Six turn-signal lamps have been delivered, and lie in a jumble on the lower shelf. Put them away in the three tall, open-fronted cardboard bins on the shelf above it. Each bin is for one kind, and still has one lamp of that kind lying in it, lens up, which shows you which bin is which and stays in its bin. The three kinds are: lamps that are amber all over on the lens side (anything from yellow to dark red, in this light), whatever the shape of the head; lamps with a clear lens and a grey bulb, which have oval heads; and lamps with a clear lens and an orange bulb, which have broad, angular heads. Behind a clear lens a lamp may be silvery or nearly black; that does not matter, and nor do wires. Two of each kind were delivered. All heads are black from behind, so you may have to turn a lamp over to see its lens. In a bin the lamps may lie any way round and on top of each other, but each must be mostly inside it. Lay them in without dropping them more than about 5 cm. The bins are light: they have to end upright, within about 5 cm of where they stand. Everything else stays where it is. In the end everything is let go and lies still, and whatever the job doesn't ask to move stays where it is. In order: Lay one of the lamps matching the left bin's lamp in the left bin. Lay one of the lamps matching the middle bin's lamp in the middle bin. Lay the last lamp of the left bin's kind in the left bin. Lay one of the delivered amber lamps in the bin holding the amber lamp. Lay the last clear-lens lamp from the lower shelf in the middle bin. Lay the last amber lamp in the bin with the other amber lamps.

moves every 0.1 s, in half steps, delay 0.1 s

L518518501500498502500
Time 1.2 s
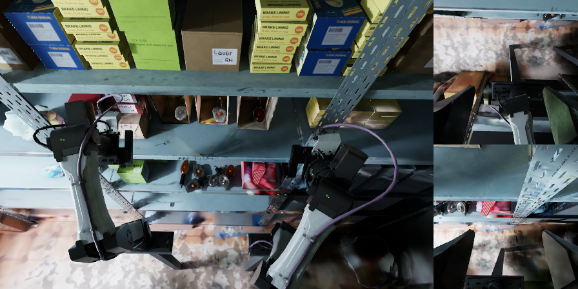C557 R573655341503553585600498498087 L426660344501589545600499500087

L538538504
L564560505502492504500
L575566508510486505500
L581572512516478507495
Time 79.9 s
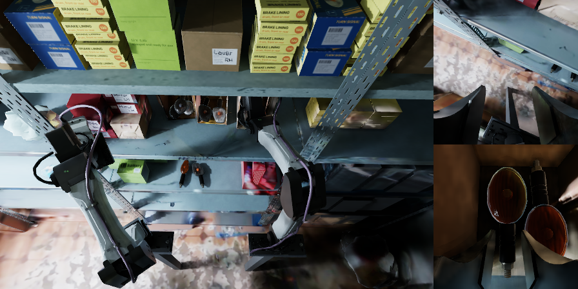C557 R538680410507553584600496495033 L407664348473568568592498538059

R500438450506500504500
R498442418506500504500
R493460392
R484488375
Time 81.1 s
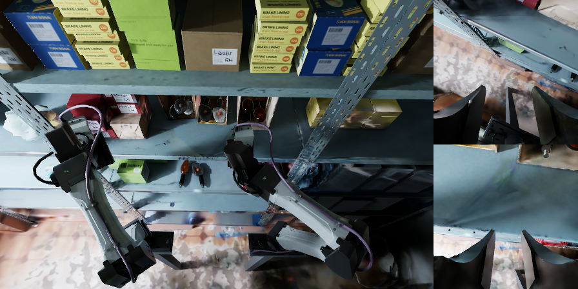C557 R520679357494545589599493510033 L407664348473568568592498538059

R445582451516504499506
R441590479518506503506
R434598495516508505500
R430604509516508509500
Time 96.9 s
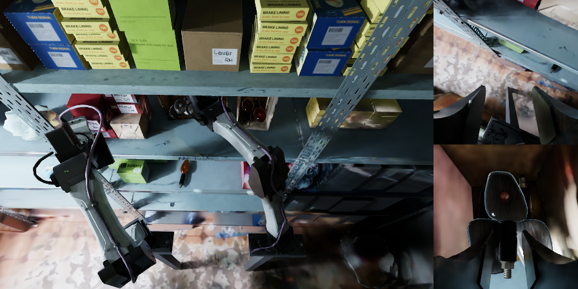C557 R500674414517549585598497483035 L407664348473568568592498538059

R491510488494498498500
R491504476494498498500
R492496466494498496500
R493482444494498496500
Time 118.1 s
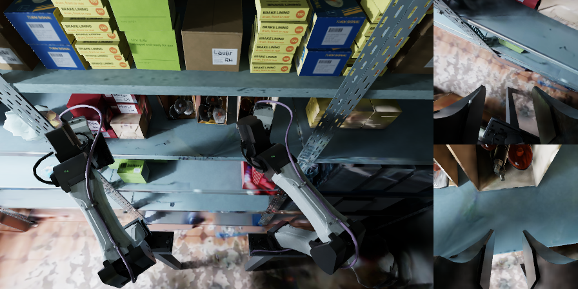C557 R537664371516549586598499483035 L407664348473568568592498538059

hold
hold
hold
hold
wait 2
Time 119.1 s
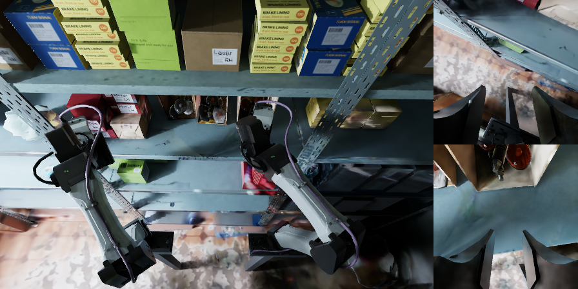C557 R538664371516549586598498482035 L407664348473568568592498538059

hold
hold
hold
hold
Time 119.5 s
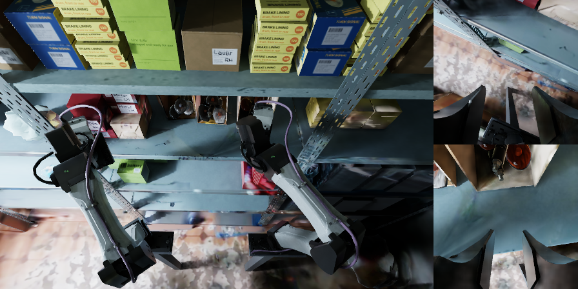C557 R538665371516549585598498482035 L407664348473568568592498538059

done
